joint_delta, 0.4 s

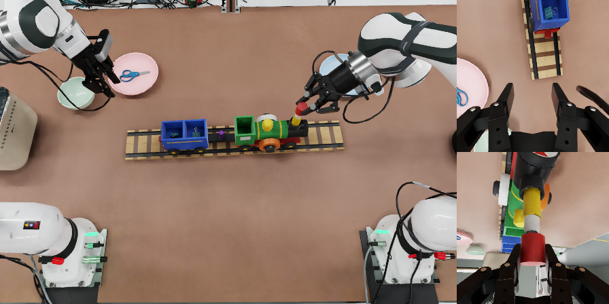R joints -2 -9 24 -142 59 119 56, 359 -205 231, -22 67 -71, -95 -32 0, 32. L joints -2 -8 -9 -132 -22 114 94, 429 372 243, -19 -29 -94, -98 10 17, 54. Camera -94 16 1035, 36 1 -93, -1 -100 -1

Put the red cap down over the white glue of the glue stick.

R500497500497502503498469 L500501500502500500500499
